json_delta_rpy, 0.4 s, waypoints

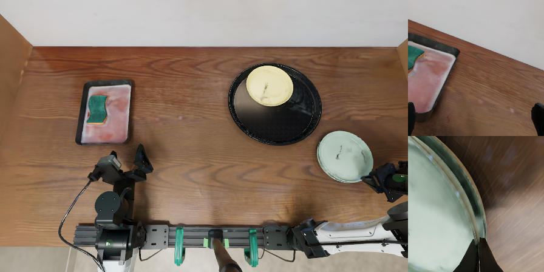R 183 -501 42, 29 19 -94, -81 -47 -34, 2. L 241 266 160, 99 9 -14, 13 -94 31, 92. Camera 63 35 789, 34 1 -94, 1 -100 0

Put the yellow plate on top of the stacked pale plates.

{"right": {"position": {"x": 0.0, "y": -0.7, "z": 3.9}, "rotation": {"roll": -0.1, "pitch": 0.0, "yaw": -0.5}, "grip": 0.48}, "left": {"position": {"x": 0.0, "y": 0.0, "z": 0.3}}}
